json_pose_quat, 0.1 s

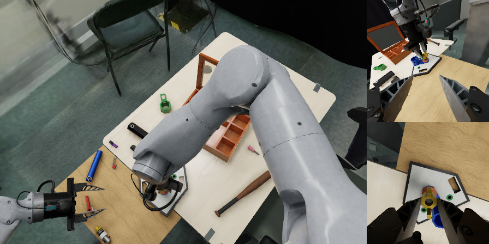R 309 -62 56, 0 -1 -100, 78 62 -1, 28. L 347 121 116, -20 -86 -47, -89 36 -27, 54. Camera 91 -19 902, 41 -23 -88, -48 -88 0
{"right": {"position": [0.309, -0.062, 0.056], "rotation": [0.000, -0.436, -0.900, 0.005], "gripper": 0.028}, "left": {"position": [0.347, 0.121, 0.116], "rotation": [0.349, 0.421, -0.748, 0.377], "gripper": 0.054}}

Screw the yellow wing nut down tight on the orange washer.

{"right": {"gripper": 0.043}, "left": {"rotation": [0.348, 0.422, -0.748, 0.376], "gripper": 0.055}}
